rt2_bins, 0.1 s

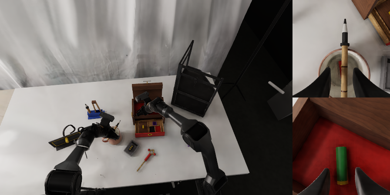R 451 -11 90, 41 22 -89, 47 -88 0, 34. L 314 197 123, 40 -25 -88, -53 -85 0, 31. Camera -121 25 1057, 56 -4 -82, -9 -100 -1

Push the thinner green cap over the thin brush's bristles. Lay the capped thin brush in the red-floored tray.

0 129 128 126 128 128 128 164 129 127 126 128 128 128 176
